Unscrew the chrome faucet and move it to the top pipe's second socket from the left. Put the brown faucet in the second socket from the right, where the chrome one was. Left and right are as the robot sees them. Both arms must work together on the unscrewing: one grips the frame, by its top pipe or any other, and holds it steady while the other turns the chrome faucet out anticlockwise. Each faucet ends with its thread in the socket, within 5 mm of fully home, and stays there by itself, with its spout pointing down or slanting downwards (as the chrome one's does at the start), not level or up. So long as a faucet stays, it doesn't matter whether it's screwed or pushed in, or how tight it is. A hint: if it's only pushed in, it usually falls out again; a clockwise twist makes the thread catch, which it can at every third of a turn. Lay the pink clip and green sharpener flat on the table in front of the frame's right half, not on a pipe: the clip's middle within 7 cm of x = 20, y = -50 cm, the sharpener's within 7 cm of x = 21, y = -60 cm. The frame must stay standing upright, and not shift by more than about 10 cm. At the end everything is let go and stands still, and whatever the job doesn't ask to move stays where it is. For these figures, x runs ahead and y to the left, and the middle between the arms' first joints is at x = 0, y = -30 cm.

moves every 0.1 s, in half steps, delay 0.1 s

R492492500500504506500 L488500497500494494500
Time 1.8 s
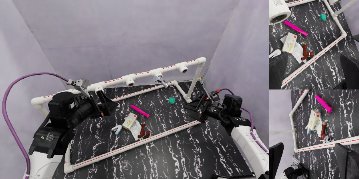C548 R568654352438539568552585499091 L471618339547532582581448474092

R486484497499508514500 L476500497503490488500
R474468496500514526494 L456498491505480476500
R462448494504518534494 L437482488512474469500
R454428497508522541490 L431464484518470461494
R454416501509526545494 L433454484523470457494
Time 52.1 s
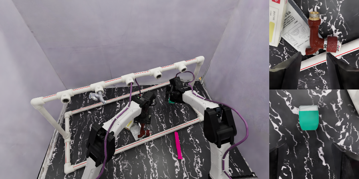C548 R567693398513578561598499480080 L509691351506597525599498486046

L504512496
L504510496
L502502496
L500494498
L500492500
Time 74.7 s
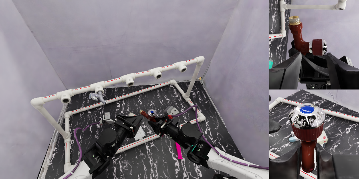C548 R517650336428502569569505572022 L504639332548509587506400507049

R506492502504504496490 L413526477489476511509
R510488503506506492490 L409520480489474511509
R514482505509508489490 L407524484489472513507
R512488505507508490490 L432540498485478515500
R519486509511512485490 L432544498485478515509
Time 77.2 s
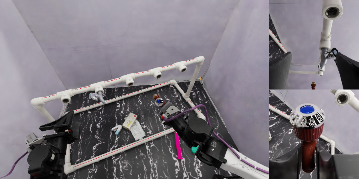C548 R532628341452501588572444540022 L432623327482504598499400504080

R533480512514520475490 L452468527504494504500
R537472514518522471490 L430460532504488504500
R529480510513518477490 L444466527504490504500
R529480516514520475490 L444468531502492502500
R529478522516520475490 L444468533504492502500
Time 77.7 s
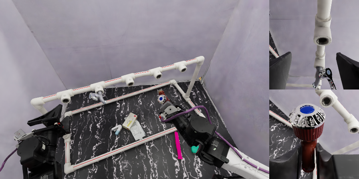C548 R536623343459498591567431529022 L421620331474503597499400503080

R528470526518522473490 L430460536506488502500
R513480551513518479490 L435462552506490502500
R500490568509516487490 L448476563
R494498570504512492490 L462482558
R493502546502506496490 L471482550
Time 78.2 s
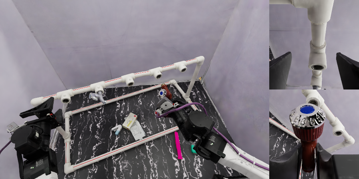C548 R538618349467496594560422518022 L410618340468503595499400502080

R493498522 L477476543
R496492508 L480478541
R498494508 L482484535
R498498508 L486488531
R498498508 L488488527
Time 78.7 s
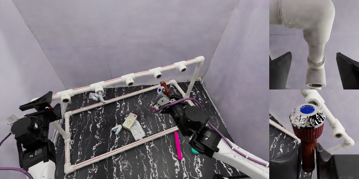C548 R538619353468496595559421517022 L407616347468501595499400501080

R498500508 L491488523
R498500508 L491490519
R500500508 L493492514
R500500508 L493494512500498500460
R498500508 L493494512500498500460
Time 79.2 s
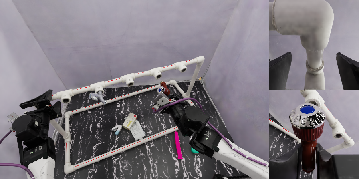C548 R538618353468496595559421517022 L406616348468500595500400500074

R498500508 L493494512500498500460
R500500508 L493496512498500500460
R500500508 L493498512498500500462
R500500508 L493492510500500500475
R500500508 L493492510500500500475
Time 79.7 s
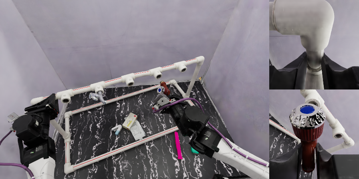C548 R538618353468496595559421517022 L406616349467501595500400501025

R500500508 L493492510500500500475
R500500508 L493500510
R498504506 L493504510
R496506504 L493510510
R498504504 L493514510
R498504502 L493514510
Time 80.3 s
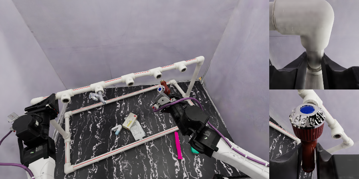C548 R538618353468495595560421516022 L406616349467500595500400500025

R498506502 L493514510
R498506502 L493514510
R498506502 L493514510
R498506502 L493514510
R498506502 L493514510
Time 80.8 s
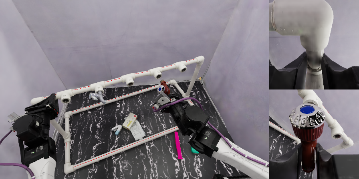C548 R538618353468494595560421516022 L406616349467499595501400499025

R498506502 L496514508
R498506502 L498514504
R498504502 L498514502
L498514500496500496490
L498514500494500496490
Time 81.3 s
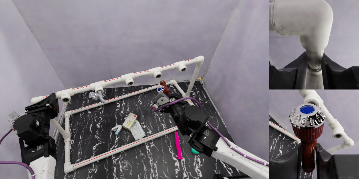C548 R537618354468495595560421516022 L406616350468498595502400498025

L498514502494500496490
L500514502494500496490
L500514502494500496490
L500514502494500496490
L498514502494500496490
L498514502494500496490
L498514500494500496490
L500514502494500496490
L500514502494500496490
L500514502494500496490
L498514502494500496490
L498514500494500496490
L498514500494500496490
L500514502494500496490
R500500504 L500514502494500496490
R498498508 L500514502494500496490
R495496516 L498514502494500496490
R493492522 L498514502494500496490
R493488524 L498514500494500496490
R493486522 L500514502494500496490
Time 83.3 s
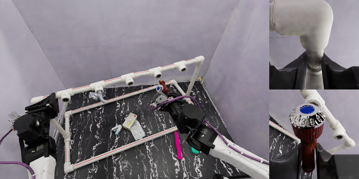C548 R537619356469496595559421516022 L406616350468498595502400498025

R493486518502498500490 L500514502494500496490
R495486518 L500514502494500496490
R493486518 L498514502494500496490
R493486518 L498514500494500496490
R493490512 L500514502496500496490
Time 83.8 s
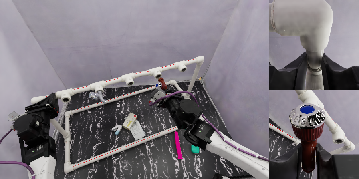C548 R536618360469496595559421516022 L406616350468498595502400498025

R496492506 L500514502496500496490
R500492502 L500514502496500496490
R500492502 L498514500494500496490
R500492502 L498514500494500496490
R500492500 L500514502494500496490
R500492500 L500514502494500496490
R500492500 L500514502496500496490
R500492500 L498514500496500496490
R500492500 L498514500494500496490
R500492502 L500514502494500496490
R500494500 L500514502494500496490
L500514502496500496490
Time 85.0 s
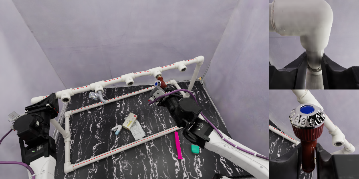C548 R535617361468495595559421516022 L406616350468498595502400498025

L498514500494500496490
L498514502494500496490
L500514502494500496490
L500514502496500496490
L500514502496500496490
L498514500494500496490
L498514502494500496490
L500514502494500496490
L500514502494500496490
L500514502496500496490
L498514500496500496490
L498514502494500496490
R500500502 L500514502494500496490
R500500504 L500514502494500496490
R500500508 L500514502496500496490
R497498512 L498514500494500496490
R495498516 L498514502494500496490
R493498516 L498514500496500496490
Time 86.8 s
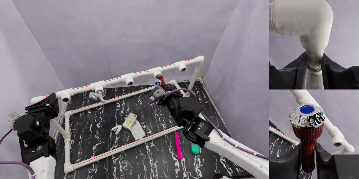C548 R535616361468495595559421516022 L406616350468498595502400498025

R493500516 L500514502496500496490
R493498516 L500514500494500496490
R495496514 L500514500494500496490
R496492508 L500514500494500496490
R498488504 L502514500494500496490
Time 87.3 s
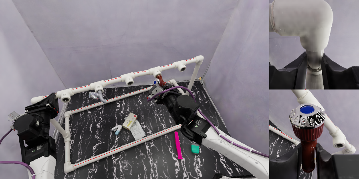C548 R534618364469497595558420516022 L406616350468498595502400498025

R498488502 L502514500494500496490
R498488502 L500514500494500496490
R498488502 L498514500494500496490
R498488502 L498514498494500496490
R498488500 L500514500494500496490
R498490498 L502514500494500496490
R498490498 L502514500494500496490
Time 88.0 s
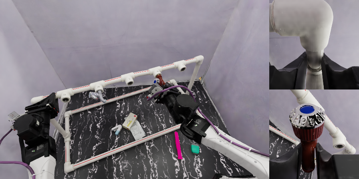C548 R534618364468497595558420517022 L406616350468498595502400498025

R498490498 L500514500494500496490
R498490498 L498514500494500496490
R498490498 L498514500494500496490
R498490498 L500514500494500496490
R500490498 L502514500494500496490
R500490498 L502514500494500496490
R500490498 L500514500494500496490
R498490498 L498514498494500496490
R498490498 L498514500494500496490
R500490498 L500514500494500496490
R502490500 L502514500494500496490
R500490498 L500514500494500496490
R500490498 L500514500494500496490
R500490498 L500514500494500496490
R502490498 L500514500494500496490
R500490500499498518490 L500514500494500496490
R498490500494496532490 L500514500494500496490
R498490500480494573490 L500514500494500496490
R498490500467490608490 L500514500494500496490
R500490498458490636490 L500514500494500496490
R500490496455488650490 L500514500494500496490
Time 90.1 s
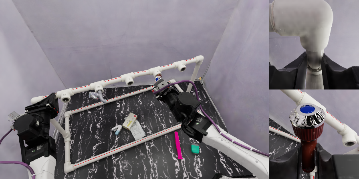C548 R533618365467497594578442525022 L406616350468498595502400498025

R502490492451490655490 L500512500494500496490
R503490490448490659490 L500512500494500496490
R505490482463492620490 L502512500494500496490
R509492477475496579490 L502512500494500496490
R512492471487500547490 L500512498494500496490
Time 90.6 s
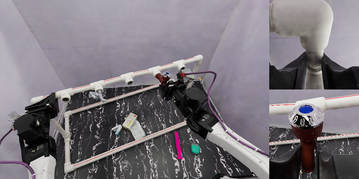C548 R533617366466497594591524534022 L406616350467498595502400498025

R514492469494502530490 L500512498494500496490
R514492471497502522490 L500512498494500496490
R515492477499502516490 L500512500496500496490
R515490479501502514490 L500512500496500496490
R515492481501502514490 L500512500496500496490
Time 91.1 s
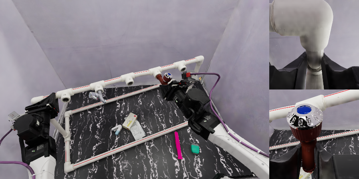C548 R533618365466497594589531533022 L406616350468498595502400498025

R515492481501502512490 L500512500496500496490
R515490481501504512490 L500512500496500496490
R515490483501504512490 L500512500496500496490
R515492483501504512490 L500512500494500496490
R515490483501504512490 L500512500496500496490
R515490483501502510490 L500512500496500496490
R515490483501504510490 L500512500496500496490
R515490483501502510490 L500512500496500496490
R515490483501502510490 L500512500496500496490
R515490483501502510490 L500512500496500496490
R513490483501504510490 L500512500496500496490
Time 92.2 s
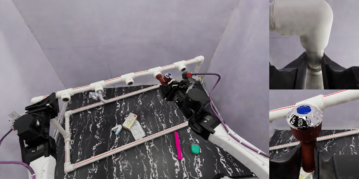C548 R533618365466497594589533533022 L406616350468498595502400498025

R513490483501504510490 L500512500
R513490485501504510490 L500512500
R513492487502504508490 L498512500
R513490487504504508490 L498512500
R513490487504504508490 L498512500
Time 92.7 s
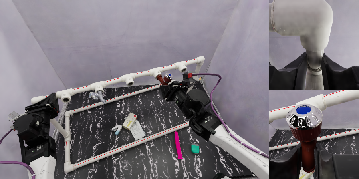C548 R534618364466497594588534533022 L406616350468498595502400498025

R513490489504504508490 L500512500
R513490489504504508490 L500512502
R511490491504504506490 L500510502
R511490491504504506490 L498512502
R511490491504504506534 L498494500496500496540
R511490491504504506534 L498476500496500496540
R511492491504504506531 L500476500496500498540
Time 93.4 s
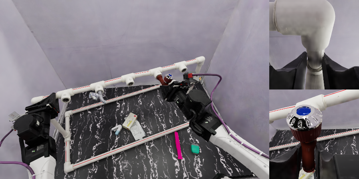C548 R534616363466495594587535534038 L406618350468502595497400501044

R508518496 L500442498507500512524
R502552496486502493500 L510440469513500519520
R501574490481502487500 L520432441517500523512
R501574486481502487500 L522420433521500525500
R508570468483502487500 L525422419522500527500
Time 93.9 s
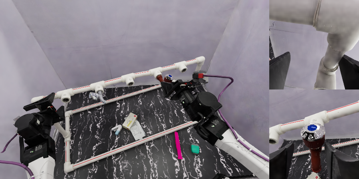C548 R537608359468485593585539536055 L407623347468513594488401510084

R512574461481502485500 L527426425522502527500
R515582459479502485500 L526440431519504525500
R510582475477502483500 L523442449517504525500
R505586482477504481500 L518440469517506525500
R501594490473504478500 L513442487517506525500
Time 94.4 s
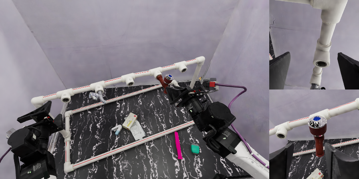C548 R540605349468480592583540538055 L410620334466511593488401508084

R496602492473502478500 L508442492518504527500
R500596494473504478500 L508438494518504527500
R500590496475504478500 L506436494520504527500
R498588498475504478500 L506432494520504529500
R496592498475502476500 L506430494522504529500
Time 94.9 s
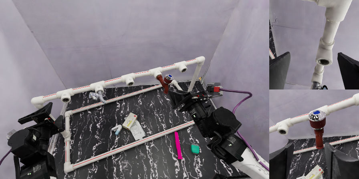C548 R542606344468481593583541537055 L411622334467513593487401510084

R496594500475502476500 L506430494522504529500
R494592504475502476500 L506430494522504529500
R492590508475502476500 L506430494522504529500
R491588513475502476500 L506430494522504529500
R489590515475502476500 L506430494522502529500
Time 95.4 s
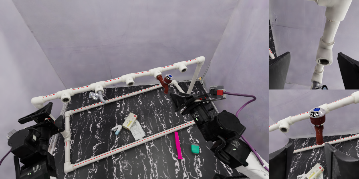C548 R543606341468481593583541537055 L411622334467513594487401509084

R489588515477502477500 L504434494520502527500
R489586515477502479500 L502440494519500523500
R489586515477502479500 L502448496517500519500
R489584515477502479500 L500450498515500517500
R489584515477502479500 L500450498517500515500
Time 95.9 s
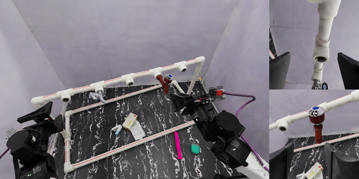C548 R543607341468482593583541537055 L412619333468509594493401507084

R489584515477502479500 L500450498517500515500
R489584515477502479500 L500450498517500515500
R489584515477502477500 L500452498515500515500
R487582515477500479500 L500452498515500515500
R487578513479500479500 L500452498515500515500
R489570513481500481500 L500452498515500515500
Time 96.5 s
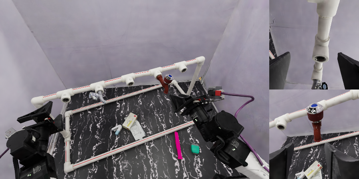C548 R543608342468484593584541535055 L412619334468509594493400507084

R489570513481500481500 L500452498515500515500
R489568513483500481500 L500452498515500515500
R489566513483500483500 L500454498515500513500
R489566513483500483500 L500460496513498511500
R489562513483500483500 L500468496509498509500
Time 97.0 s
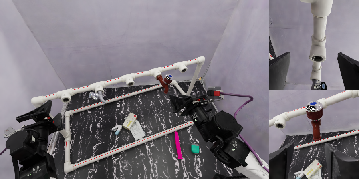C548 R543609342468485594584541535055 L412617334468505595496400504084

R489562513483500483500 L500474496508498506500
R489562513483500483500 L500478498506498504500
R489562513483500483500 L500478498506498504500
R489560513483500483500 L500478498506498504500
R491558511485500483500 L500478498506498504500
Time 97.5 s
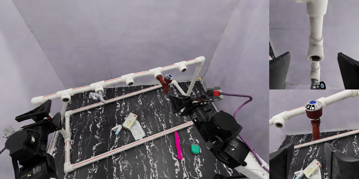C548 R542612342468487594585540534055 L412616334468504595498400503084

R494544508489500487500 L500478498506498504500
R498530504492500492500 L500478498506498502500
R498522502494500492500 L500478498506498502500
R498520502494500494500 L500480498506500502500
R498520502494500494500 L500482498
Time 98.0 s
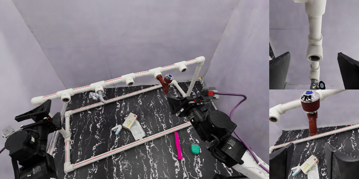C548 R542615343468491594586539533055 L412615333468503595498400503084

R498520502494500494500 L498484498
R498520502494500494500 L500486498
R498518502496500494500 L500486498
R498518502496500494500 L500486498
R498518502496500494500 L500486498
R498518502496500494500 L500486498
R498518502496500494500 L500486498
R498516502496500494500 L500486498
R498512502496500494500 L502486498
R498508502 L502488500
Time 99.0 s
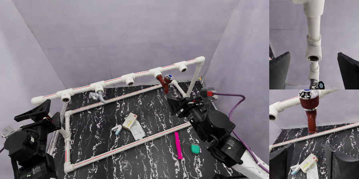C548 R542616343468492594587538533055 L411615333468502595499400502084

R500506502 L502490500
L502494500
L500494500
L500494500
L502494500
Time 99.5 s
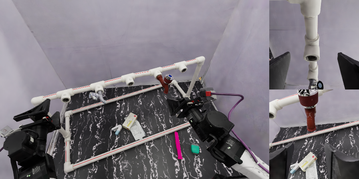C548 R542617343468494594587537532055 L411614333468501595499400501084

done
